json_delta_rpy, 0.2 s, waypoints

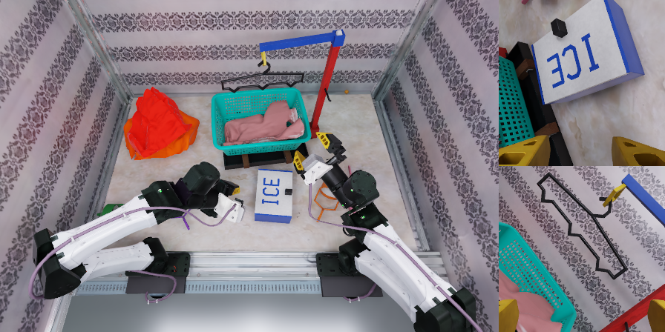R 263 -156 314, 84 53 13, 26 -60 75, 75. L 156 55 195, 31 -61 -73, -76 31 -58, 36. Camera -164 -4 945, 50 2 -87, 0 -100 -2

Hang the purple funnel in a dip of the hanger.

{"right": {"position": {"x": -5.1, "y": 0.4, "z": 3.9}, "rotation": {"roll": 2.6, "pitch": 0.6, "yaw": 1.7}}, "left": {"position": {"x": -12.7, "y": 36.3, "z": -19.4}, "rotation": {"roll": 14.5, "pitch": -0.5, "yaw": -4.5}, "grip": 0.37}}
